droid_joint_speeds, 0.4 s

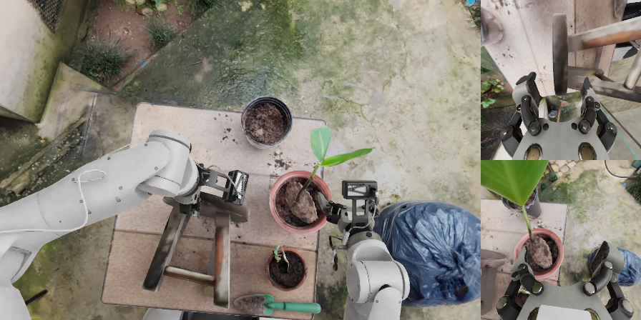R joints -90 -80 91 -125 -77 -3 63, 451 -234 209, 78 13 -61, 16 -99 -1, 121. L joints 8 -51 -12 -97 7 -39 -80, 389 105 239, -8 -22 -97, -99 8 6, 80. Camera 293 39 1117, 22 -1 -98, 13 -99 4

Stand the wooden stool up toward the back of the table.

[0.00, 0.00, 0.00, 0.00, 0.00, 0.00, 0.00, 0.00, 0.10, -0.09, 0.21, 0.10, 0.33, 0.04, 0.32, 0.34]
